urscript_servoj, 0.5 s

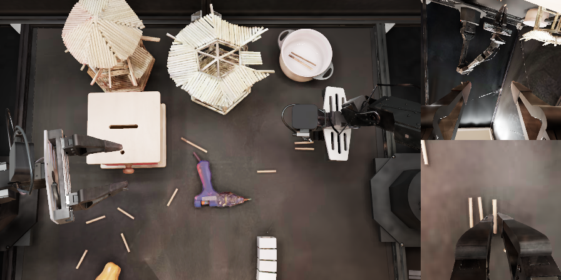R joints -41 -9 55 23 30 -60, 150 -234 34, 0 33 -94, 100 -1 0, 3. L joints 8 -40 69 -4 -23 -6, 57 144 244, 18 -98 -9, 96 19 -21, 58. Camera -2 -3 871, 16 -1 -99, -1 -100 1
servoj([-0.7144, -0.1569, 0.9565, 0.4064, 0.5249, -1.0436]) # right
rq_move(242) # right
servoj([0.1475, -0.6999, 1.2094, -0.0756, -0.3963, -0.1021]) # left
rq_move(3) # left

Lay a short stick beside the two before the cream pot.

servoj([-0.7282, -0.0916, 0.9705, 0.4869, 0.4756, -1.1424]) # right
rq_move(255) # right
